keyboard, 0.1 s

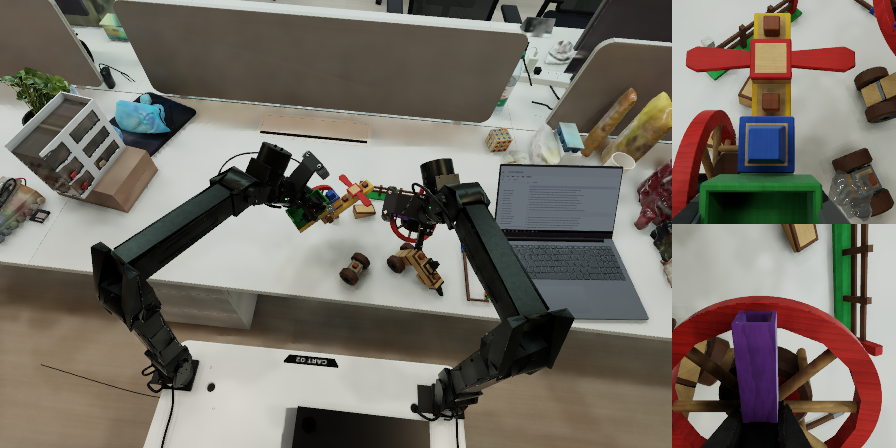R 209 717 458, -8 90 42, 24 -40 89, 20. L -25 690 489, 65 69 33, 55 -12 -83, 52. Camera 888, 2 85 52, 100 -2 0

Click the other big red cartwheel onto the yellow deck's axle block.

R> a11 r5 s5 i3 e4 j5 x20 L> x41
